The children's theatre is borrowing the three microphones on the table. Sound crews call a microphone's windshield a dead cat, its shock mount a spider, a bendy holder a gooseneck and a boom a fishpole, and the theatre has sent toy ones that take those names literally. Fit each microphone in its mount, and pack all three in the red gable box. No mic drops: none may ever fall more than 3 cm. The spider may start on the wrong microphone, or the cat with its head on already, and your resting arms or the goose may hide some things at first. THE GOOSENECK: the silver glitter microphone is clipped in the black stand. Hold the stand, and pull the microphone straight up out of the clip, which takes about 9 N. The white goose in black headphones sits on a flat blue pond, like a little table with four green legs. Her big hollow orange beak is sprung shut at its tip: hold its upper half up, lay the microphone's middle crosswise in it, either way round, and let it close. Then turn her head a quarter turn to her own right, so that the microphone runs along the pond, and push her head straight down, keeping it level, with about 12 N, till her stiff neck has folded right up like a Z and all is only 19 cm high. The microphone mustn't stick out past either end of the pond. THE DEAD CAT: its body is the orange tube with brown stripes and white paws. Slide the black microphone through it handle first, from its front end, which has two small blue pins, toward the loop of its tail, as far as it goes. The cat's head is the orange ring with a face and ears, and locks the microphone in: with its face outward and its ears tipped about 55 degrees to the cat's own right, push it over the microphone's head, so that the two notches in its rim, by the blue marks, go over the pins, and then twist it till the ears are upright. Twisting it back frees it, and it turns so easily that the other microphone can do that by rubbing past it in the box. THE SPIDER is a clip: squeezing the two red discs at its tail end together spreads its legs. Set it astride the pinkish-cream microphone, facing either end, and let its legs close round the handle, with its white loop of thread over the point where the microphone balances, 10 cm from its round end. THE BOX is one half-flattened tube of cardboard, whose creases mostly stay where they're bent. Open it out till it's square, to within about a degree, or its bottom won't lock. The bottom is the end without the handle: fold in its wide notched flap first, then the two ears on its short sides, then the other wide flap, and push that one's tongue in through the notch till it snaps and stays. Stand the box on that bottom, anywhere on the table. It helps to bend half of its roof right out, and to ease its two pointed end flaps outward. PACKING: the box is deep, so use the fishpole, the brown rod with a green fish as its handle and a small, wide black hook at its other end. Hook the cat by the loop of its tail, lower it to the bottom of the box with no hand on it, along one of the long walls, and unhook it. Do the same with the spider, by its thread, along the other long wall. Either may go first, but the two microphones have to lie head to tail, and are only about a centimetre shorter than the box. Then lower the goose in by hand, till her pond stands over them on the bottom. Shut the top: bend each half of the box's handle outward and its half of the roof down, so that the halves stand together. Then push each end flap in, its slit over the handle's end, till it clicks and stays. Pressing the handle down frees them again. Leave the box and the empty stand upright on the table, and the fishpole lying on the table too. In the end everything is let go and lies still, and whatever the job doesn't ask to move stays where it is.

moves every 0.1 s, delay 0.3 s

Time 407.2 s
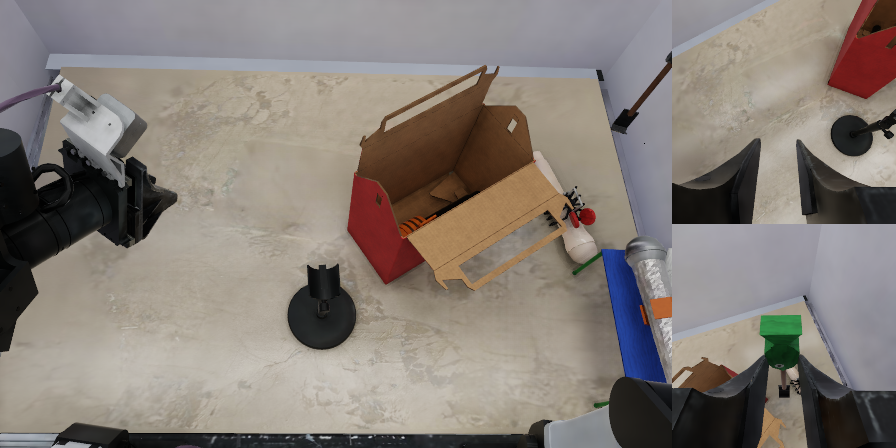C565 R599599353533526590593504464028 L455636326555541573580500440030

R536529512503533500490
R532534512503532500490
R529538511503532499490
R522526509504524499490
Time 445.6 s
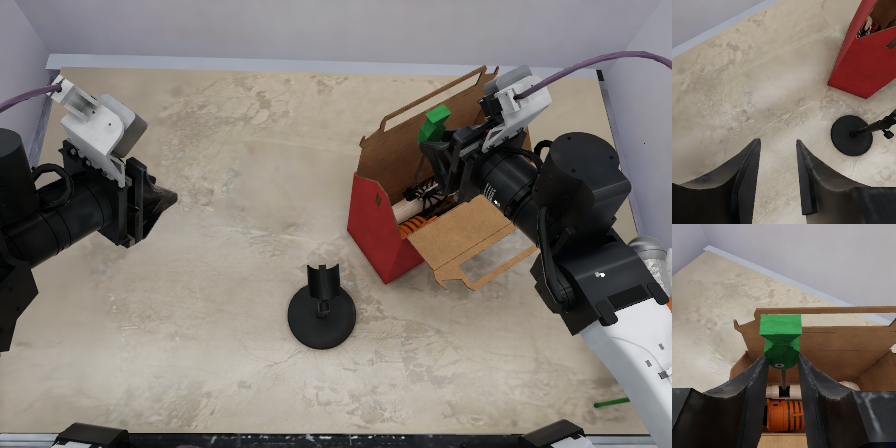C565 R535633342446512583584504554028 L455636326555541573580500440030

R525475504498501499490
R529476510498506500490
R531480514498509501490
R533484517497511502490
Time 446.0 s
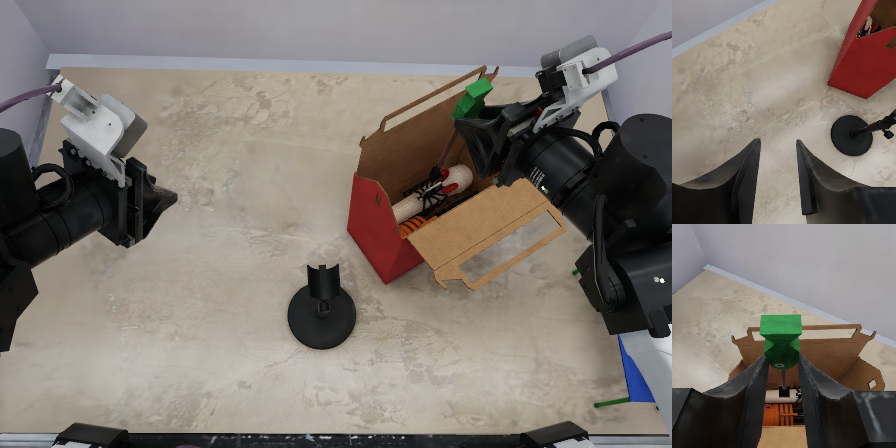C565 R543618341448507585586503552028 L455636326555541573580500440030

R528490516497510502490
R532489516498511502490
R535488516499512501490
R542483517499514501490
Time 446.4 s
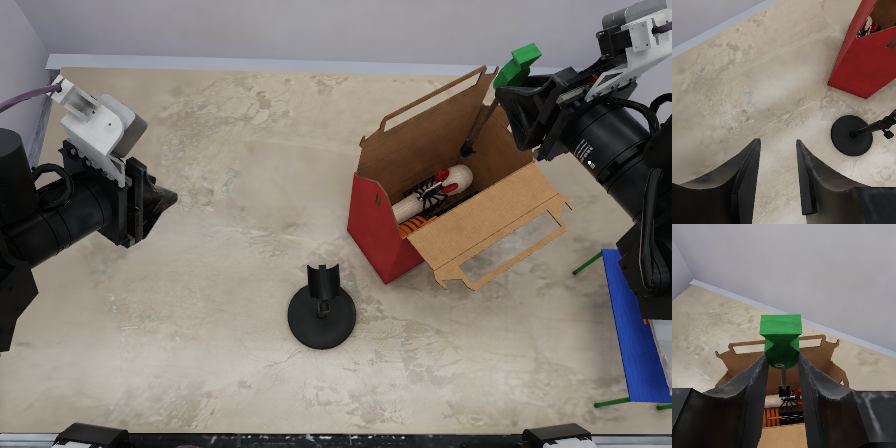C565 R552608344455504589590503544028 L455636326555541573580500440030

R534488515499512501490
R535494515497512501490
R538501517495513502490
R548500521494516502490
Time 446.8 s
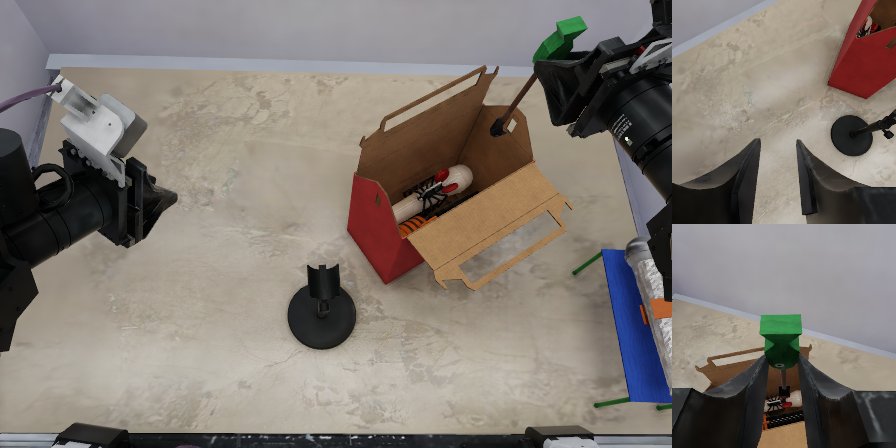C565 R561602347465502594594504534028 L455636326555541573580500440030

R539503518495513502490
R538511518493512502490
R537518518491512503490
R545521522490514503490
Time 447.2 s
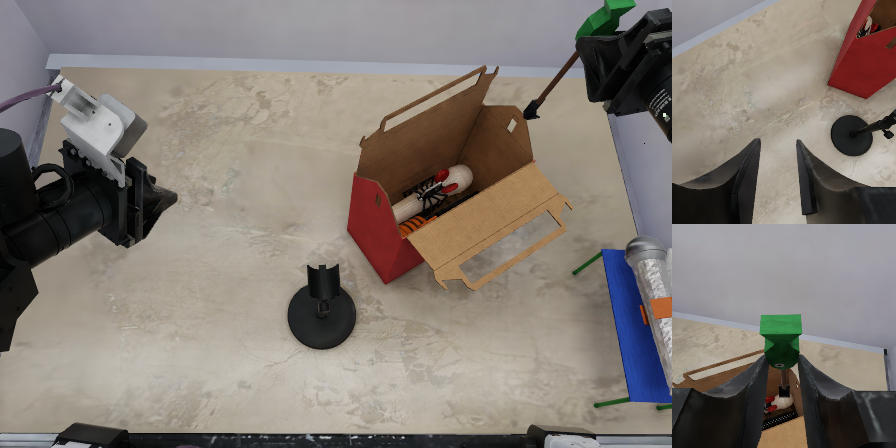C565 R572598351477503597597506523028 L455636326555541573580500440030

R537519519491511503490
R535525518490510503490
R534528516489509504490
R539530518488511504490
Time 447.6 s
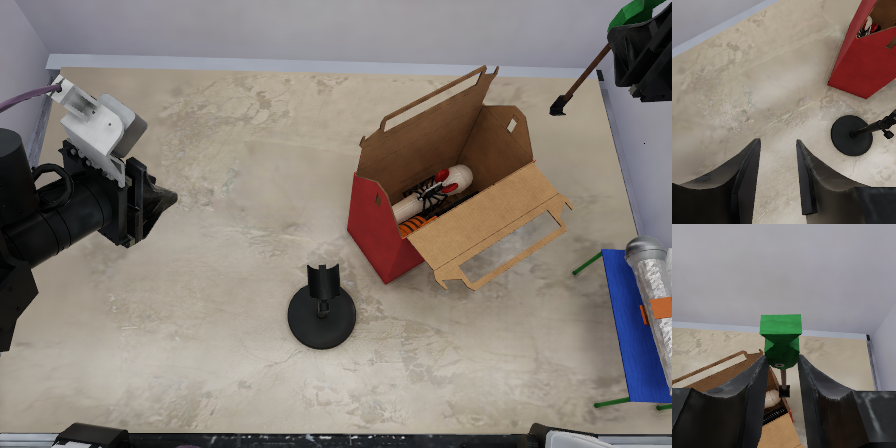C565 R582601355488508599599509511028 L455636326555541573580500440030

R533526515490509503490
R532531514489509504490
R531534512488508504490
R535537513488509505490
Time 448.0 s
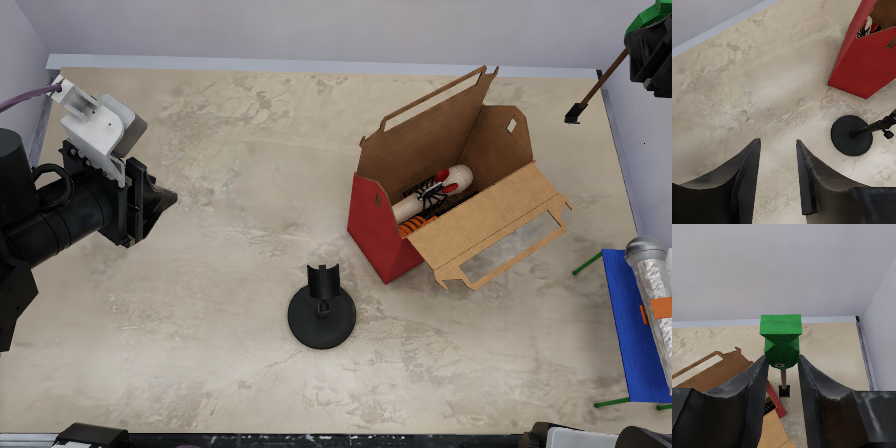C565 R591607359496517598599512501028 L455636326555541573580500440030

R529530512490507504490
R528536511489507505490 L513501506501505500500
R527537509488507505490 L526501513502511500500
R530540509487508506490 L538502519503515500500
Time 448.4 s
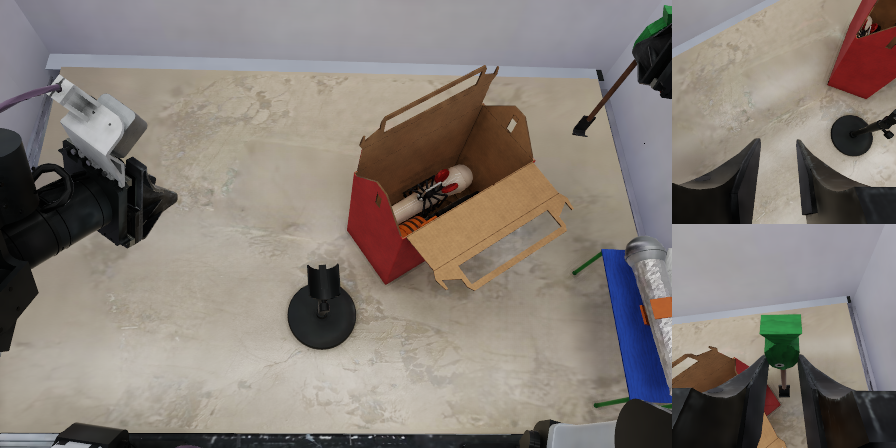C565 R598616362503527596599515493028 L455636326555541573580500440030

R526533508489507505490 L530500517503513500500
R524538506487507506490 L530496517505513500500
R523541504486507507490 L531491517506514500500
R524543504485507507490 L536490520507515499500
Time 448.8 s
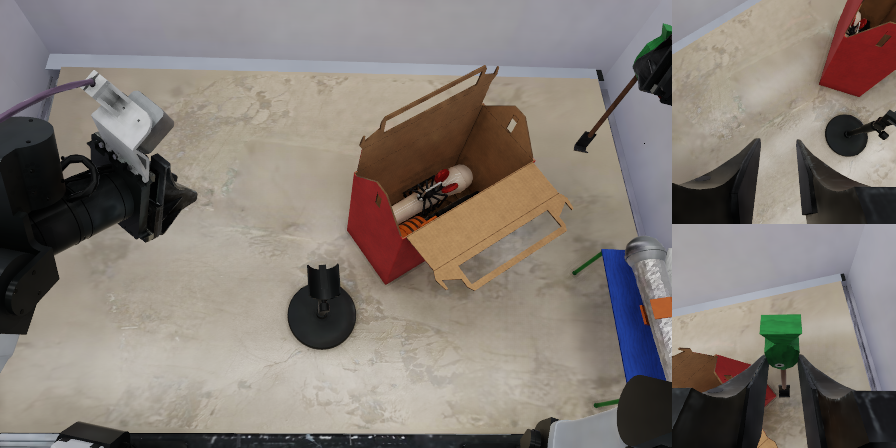C565 R604625365507538592597518485028 L462640329560543567575498434030

R523550503483507509490 L542496521505518500470
R520554501481507510490 L542501522504518500470
R516550499482506509490 L539498520504517500481
R513549496482506510490 L540498519504518499500
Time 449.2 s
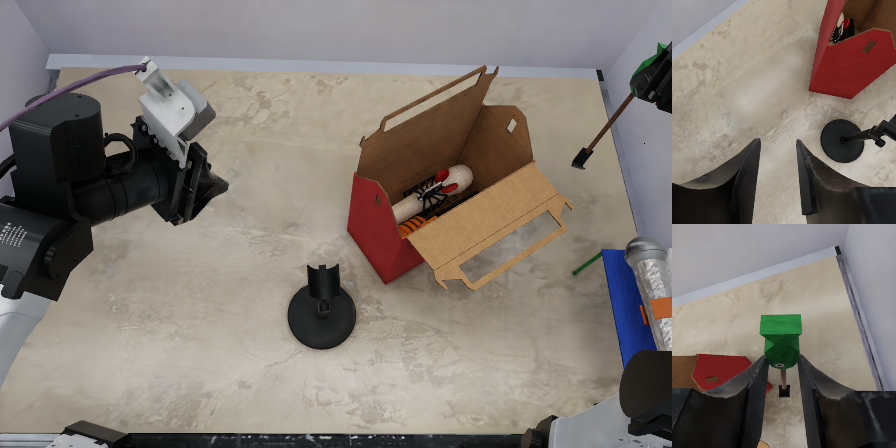C565 R609636366509549587595521478028 L471642334568543560566499425025

R510548494482506510490 L541499517504518499500
R509544493483506509490 L538499515504517499500
R505547491481506510490 L538503517502517499500
R502549489480505511490 L537505519501517500500
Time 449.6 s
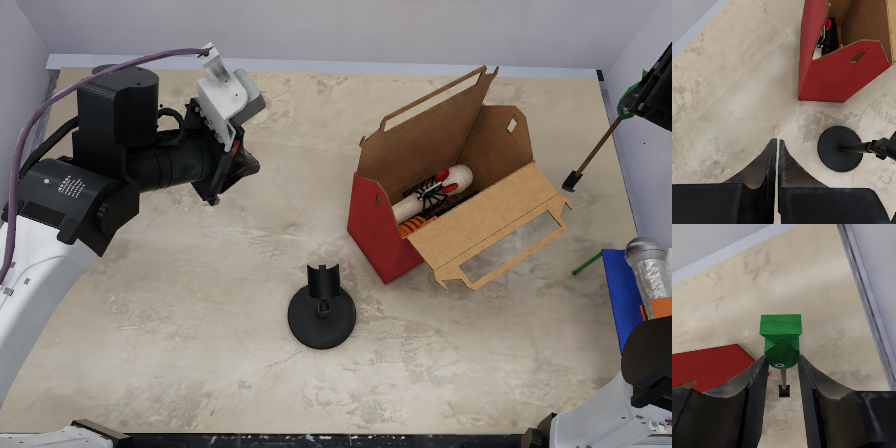C565 R612649367508564577592525469028 L483645340575545548554498416000

R500542489482505510490 L531503517501514500500
R495545487481504511490 L520503508500510500500
R491546486479504512490 L508501498499507500500
R491538488483504511490 L503495494500505499500
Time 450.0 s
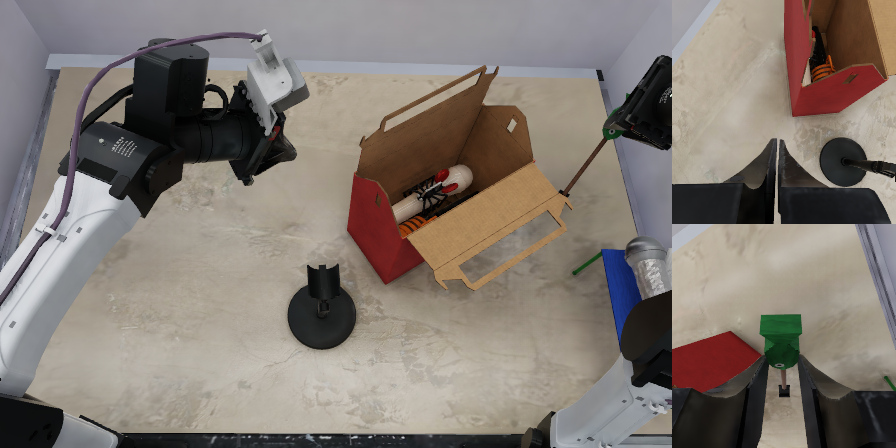C565 R611661365506575565588527462028 L495648347581545537542499409000

R488541485481504513490 L502492495501504499500
R481543482479504514490 L502494495500504499500
R482535484483503513490 L502495495500503499500
R479539482481505514490 L502494495500503499500
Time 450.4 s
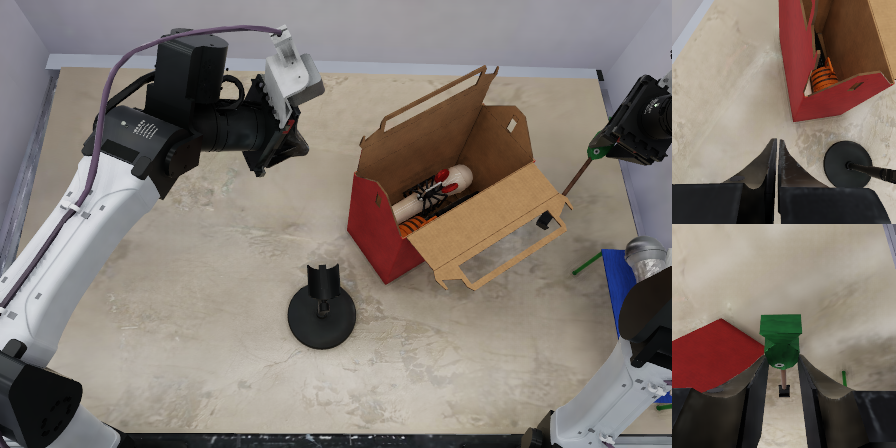C565 R610671363501585553584528454028 L497650348582546533538499407000

R478540478479506515490 L503495496500503499500
R482534480482506513490 L502494496500503499500
R481538476479507513490 L502495496500503499500
R482536475480507512490 L502494496500503499500
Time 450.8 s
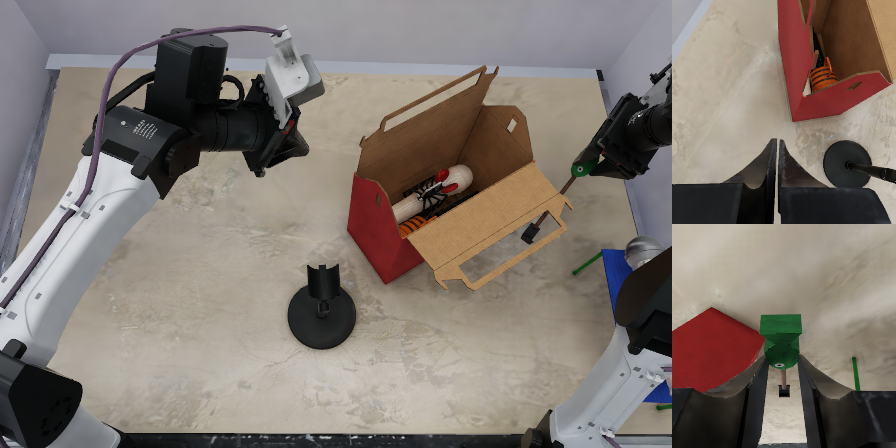C565 R607680360496591541579528446028 L497650348583546533537499407000

R481534474480507512490 L502495496500503499500
R483531476482506511490 L502495496500503499500
R485529477482506510490 L502494496501503499500
R486526477483505508490 L503494496501503499500
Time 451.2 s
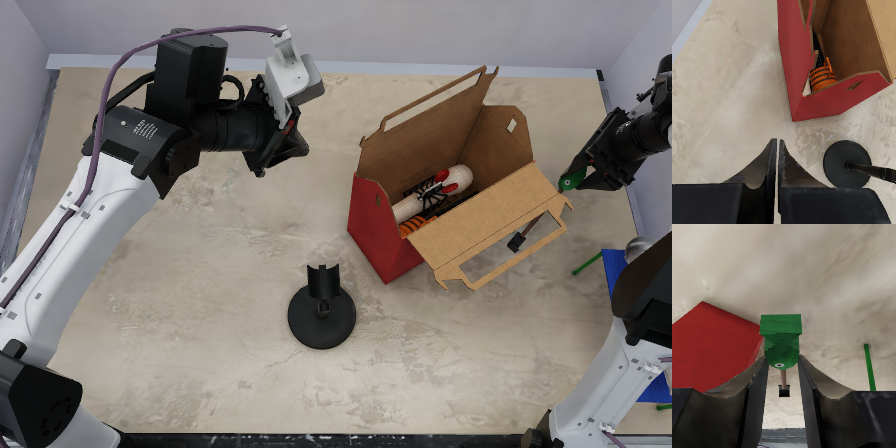C565 R604686357492595530574526437028 L497650348583546533537499407000

R486524477484505508490 L503495496500503499500
R486523478484504507490 L502495496500503499500
R488522478485504507490 L502495497
R489522478485504506490 L502495496
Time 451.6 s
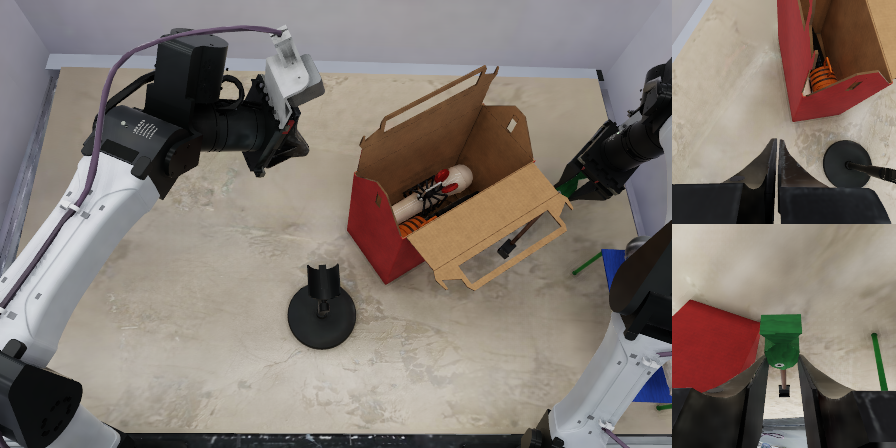C565 R602690354489597521569523431028 L497650348583546533537499407000

R489522478485504506490 L502494496500503499500
R490521478485503506490 L502495496500503499500
R491519480487502505490 L502495496501503499500
R492517481488501505490 L503495496501503499500
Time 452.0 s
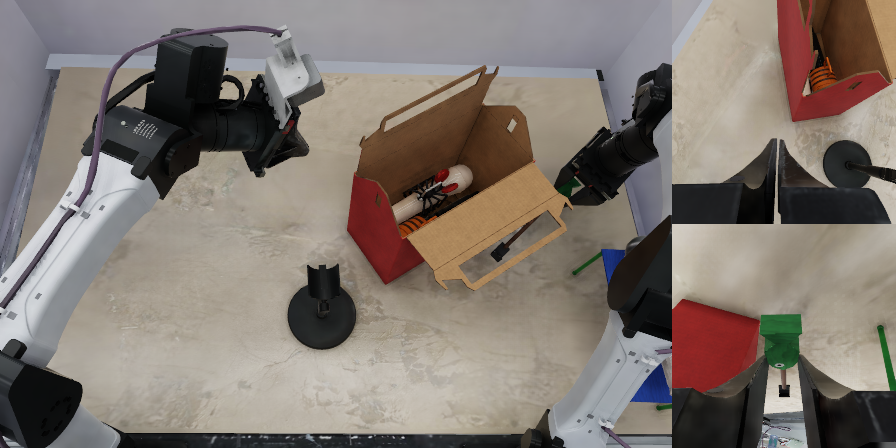C565 R600693352487598517566521428028 L497650348583546533537499407000

R493515482489501504490 L503495496500503499500
R493514483490501504490 L502495496
R493513484490500504490 L502495497
R493513483490500504490 L502495496
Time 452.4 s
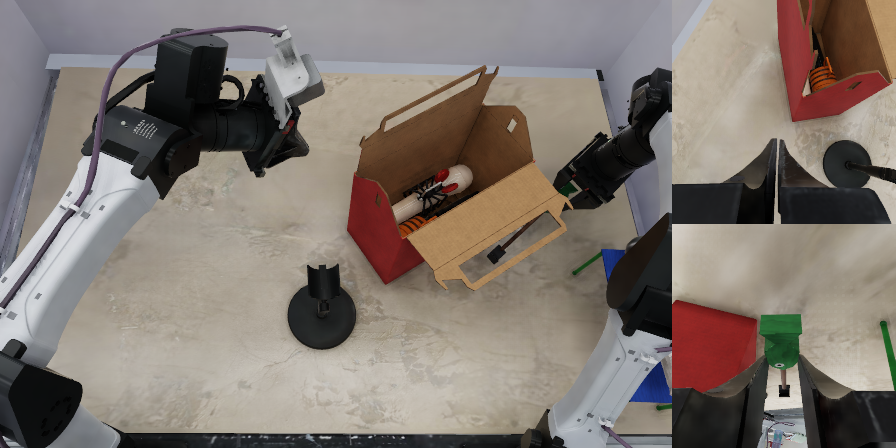C565 R600694351486598514564519426028 L497650348583546532537499407000

R494513484490500504490 L502495496500503499500
R494513484490500504490 L502495496
R494513484491500504490 L502495496501503499500
R494513484491500504490 L502495496500503499500
R494512485491500504490 L502495496500503499500
R494512485491500503490 L502495496
R494512485491500503490 L503495496500503499500
R494512485491500503490 L503495496500503499500
R494512485491500504490 L502495497
R495512485491500504490 L501496497
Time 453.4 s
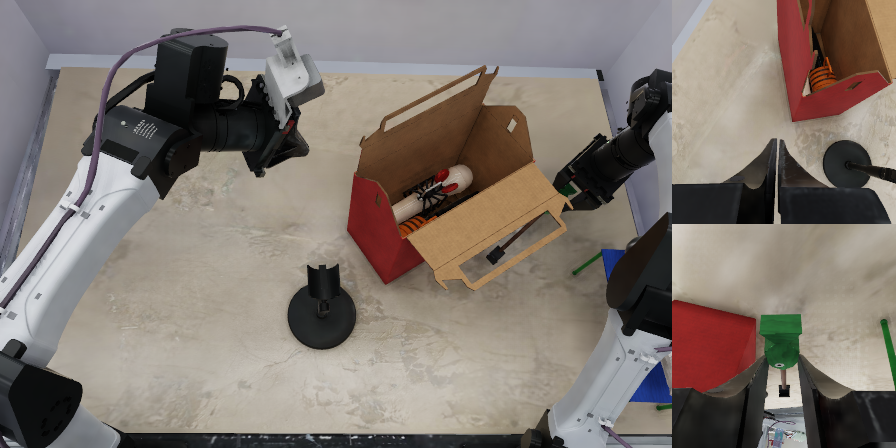C565 R599695351486598513564519425028 L497650348583546532537499407000

R495511486492500504490 L501497498
R495510487493500503490 L502497498
R496509488493500503490 L502497498
R496509488493500503490 L502497498
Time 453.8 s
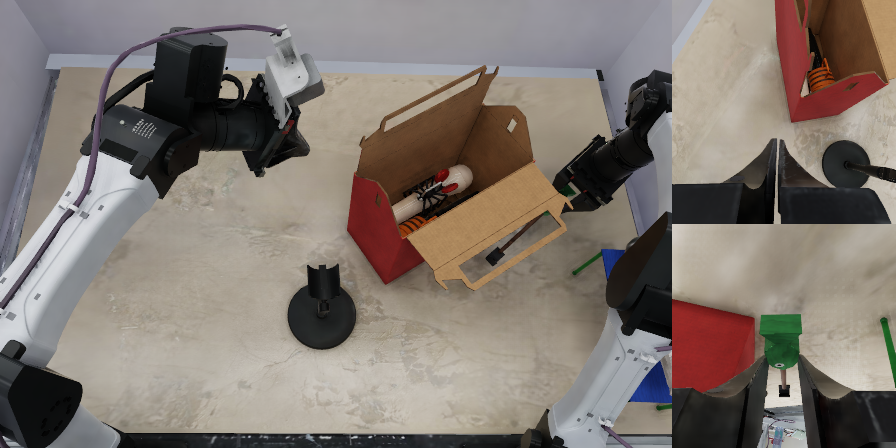C565 R599695350486598511564518425028 L498649348583545532536499407000

R496508490494500503490 L501498498
R496508490494500503490 L501498498
R496508490494500503490 L501498498
R496508490494500503490 L501498498
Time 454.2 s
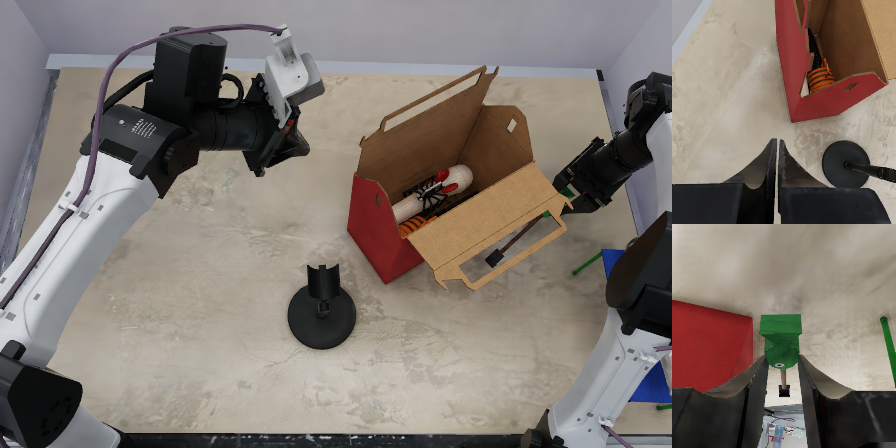C565 R599696349485598510564517425028 L498649348583545532536499407000

R496508490494500503490 L501498498
R494516481487504501490 L501498498
R492524473481508499490 L501499499
R492526471479511496490
R493525472480511494490
R497524485488509493490 L501502500
R502524495495506494490 L501502500
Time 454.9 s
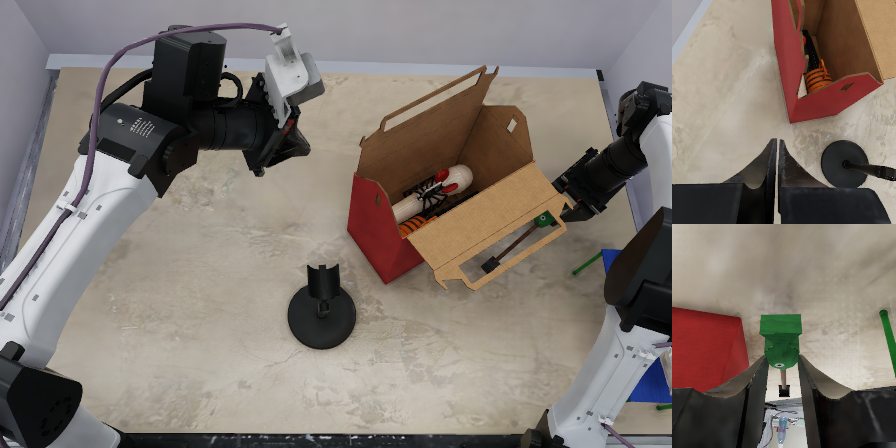C565 R597700345484599500561510421028 L498648347584545531535499406000

R505522502500504495490 L500502501
R506521506502503496490 L500502501
R505519506502502497490 L500502501
R504515505502501497490
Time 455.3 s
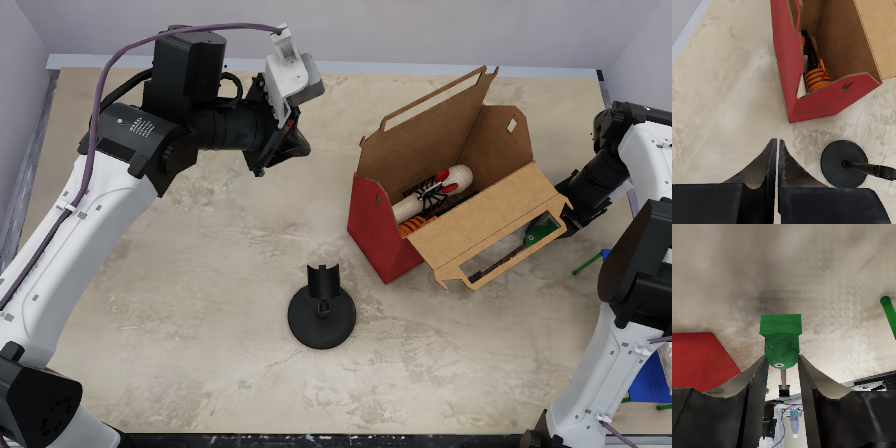C565 R595707340487598488555497416028 L498648347584545530535499406000

R504513504502500497490 L500502501
R503512503 L500502501
R503511502
R503511502
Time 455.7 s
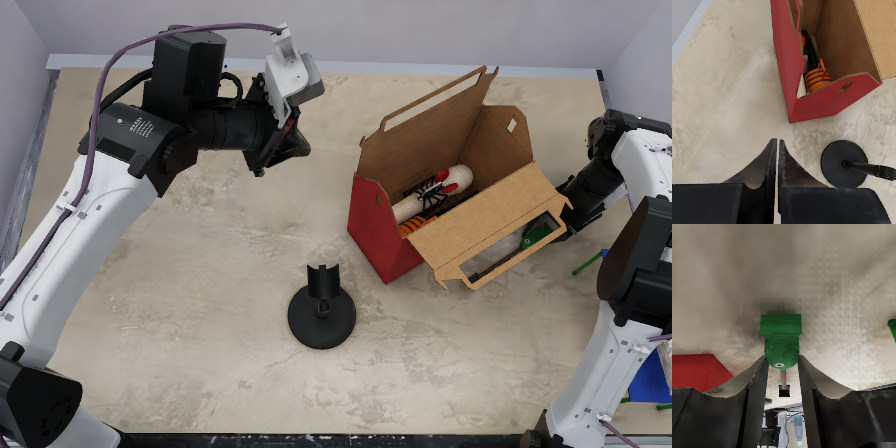C565 R595712340488599489553497416028 L498648347584545530535499406000

R503510502
R503509502
R503509502
R504506502501500499529
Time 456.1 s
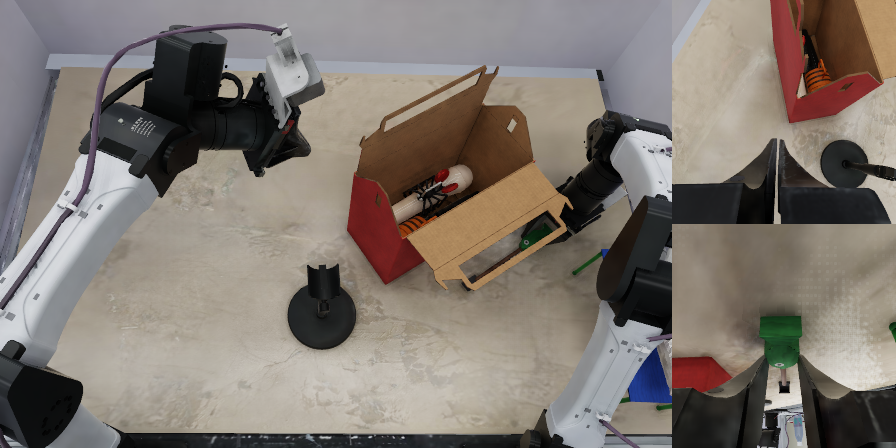C565 R595713340488599489553497416028 L498648347584545530535498406000

R505504502502500499529
R505501503502500500526
R505499502
R505499502
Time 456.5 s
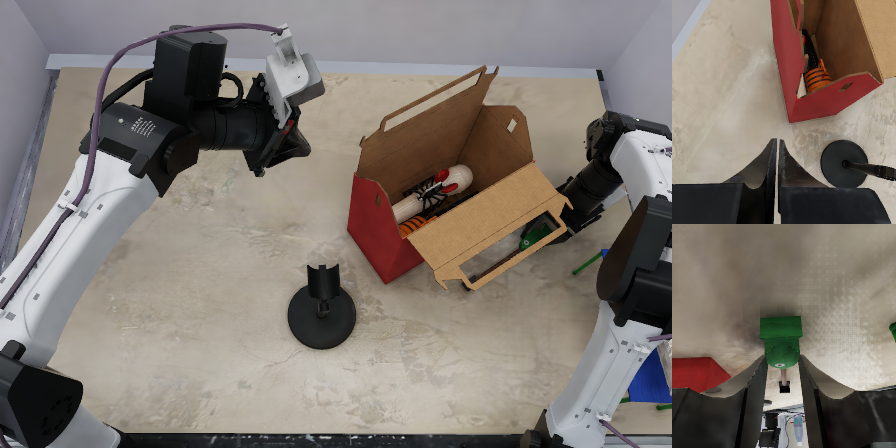C565 R595713340488599489553497416041 L498648347584545530535498406000

R504499502
R504499502
R504499502
R505499502
R505499502
R504499502
R504499502
R504499502
R503499502
R503499502
R503499502
R503499502
R503499502
R503499502
R502499502
R502499501
R501499501
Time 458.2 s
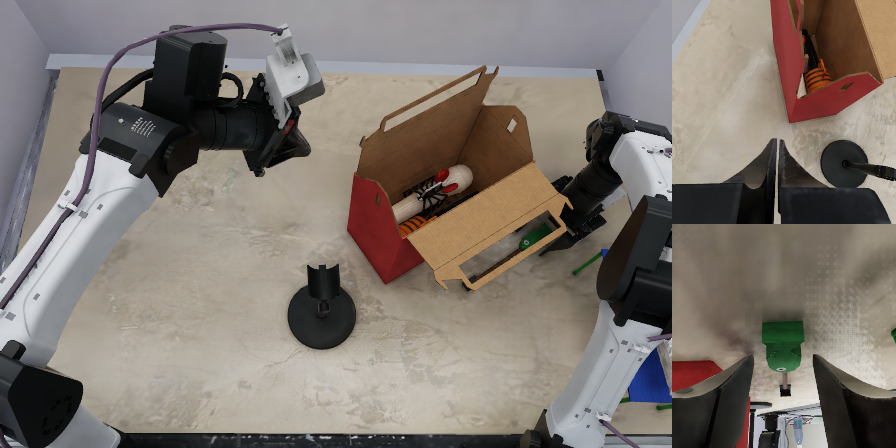C565 R595714341489599490554497416056 L498648347584545530535498406000

R501499501
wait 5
R508482503
R515465505499500499500
R517450510500501496515
R512445508499502493515
R505448498499503488511
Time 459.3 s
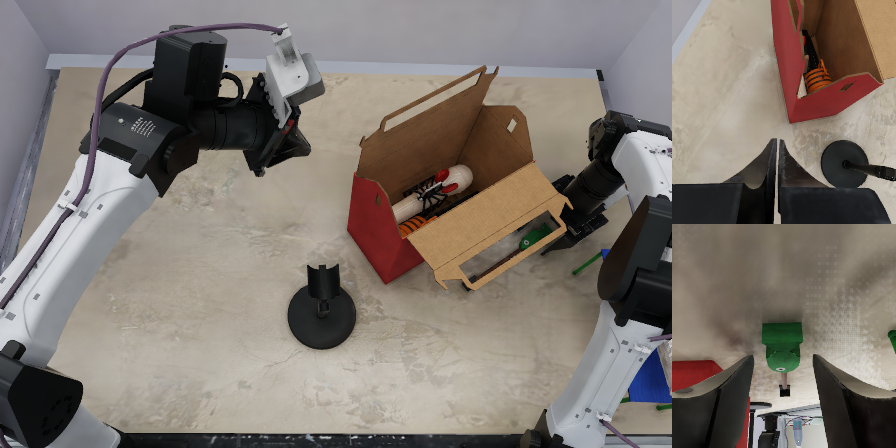C565 R597712342489599491554499416056 L498648347584545530535499406000

R500451493500505483500
R502451487503508479500
R502439488509508475500
R506429486514509473500
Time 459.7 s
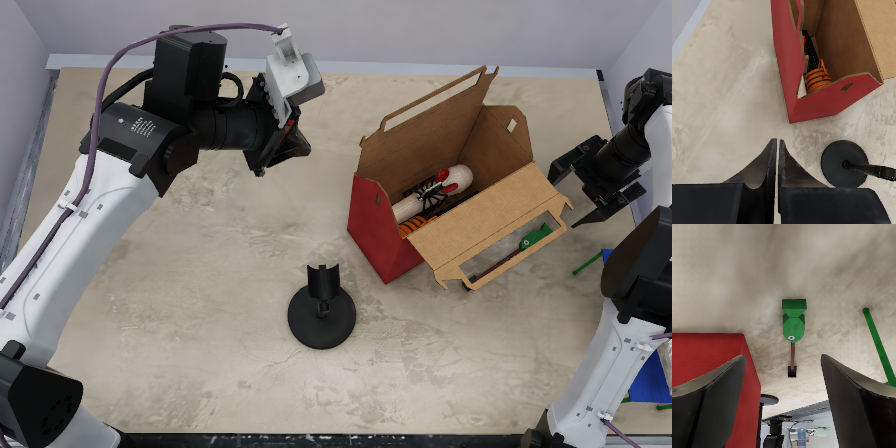C565 R603696349497600499552501415070 L498648347584545530535499406000

R511429481516511473500
R515437476514513474500
R518444475514514475500
R519449472513516475500
